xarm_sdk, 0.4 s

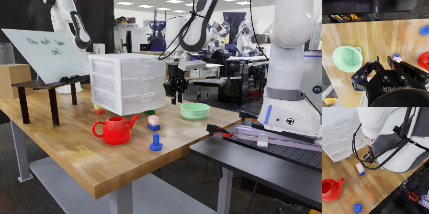R 373 162 122, -1 -4 -100, 1 100 -4, 35. Camera -297 891 367, 70 -66 -27, -69 -73 0
arm.set_servo_cartesian([372.5, 161.9, 122.4, -177.5, -0.3, 179.5])
arm.set_gripper_position(342)

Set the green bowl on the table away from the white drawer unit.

arm.set_servo_cartesian([417.7, 66.7, 133.0, -176.6, 0.0, 172.0])
arm.set_gripper_position(346)
